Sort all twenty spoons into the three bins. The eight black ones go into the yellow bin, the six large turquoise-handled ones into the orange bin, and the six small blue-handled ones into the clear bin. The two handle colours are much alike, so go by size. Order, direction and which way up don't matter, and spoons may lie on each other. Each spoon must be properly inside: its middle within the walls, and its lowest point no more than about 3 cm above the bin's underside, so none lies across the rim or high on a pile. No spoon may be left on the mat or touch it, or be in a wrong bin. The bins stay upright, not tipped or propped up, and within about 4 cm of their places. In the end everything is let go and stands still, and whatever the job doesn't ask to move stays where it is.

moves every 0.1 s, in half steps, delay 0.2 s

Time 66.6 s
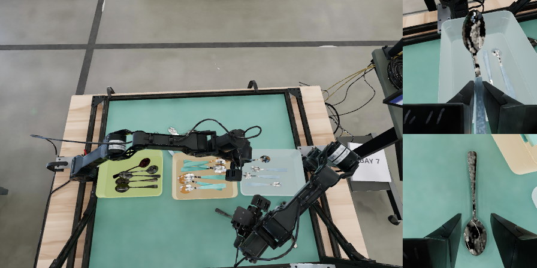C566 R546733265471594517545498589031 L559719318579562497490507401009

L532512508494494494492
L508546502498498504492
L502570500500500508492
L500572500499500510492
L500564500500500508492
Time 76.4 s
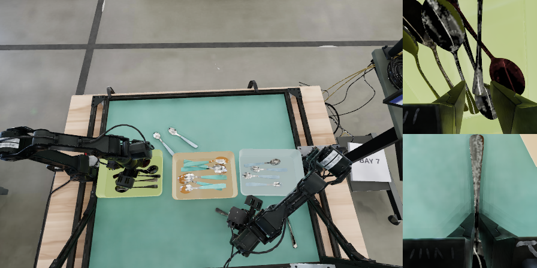C566 R543748267470594515542499591004 L445742314514599496522500597027

L502486500
L502472500
L510442509502506504500
L515418517502510508500
L543432547503528518500
L564464570502544530500
L585486589498558540500
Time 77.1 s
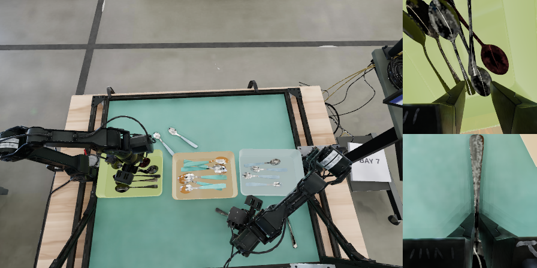C566 R543748267470594515542499591004 L449729318507600496530502595027

L589494597495562546500
L583514589492556542500
L572530578488548535500
L543530547491530522500
L523520525495516512500
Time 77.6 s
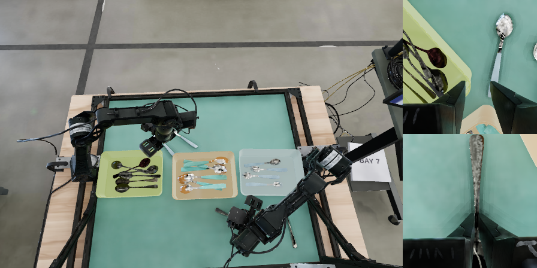C566 R543748267470594515542499591004 L468729338474596495566522572027

L510506509500506504500
L506502504
hold
hold
L498508502500500500506
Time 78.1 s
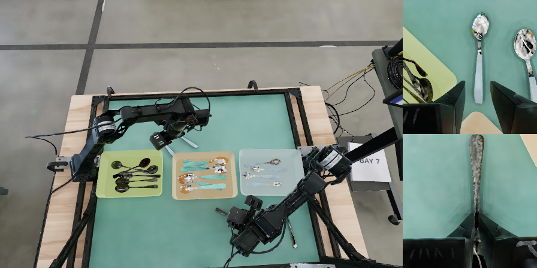C566 R543748267470594515542499591004 L473733343465594495571530564027

L494518504500502500506
L488538507
L483552509
L486554505
L488546499
L492534498
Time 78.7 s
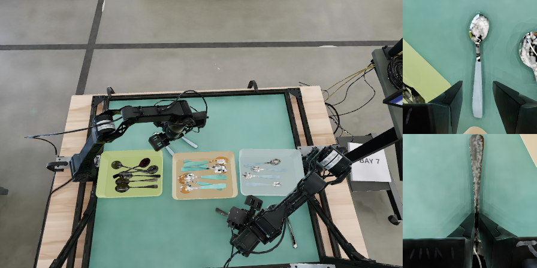C566 R543748267470594515542499591004 L470741344465594495571530564032

L494526500
L498516502
L498510500
L498508500
L498510500
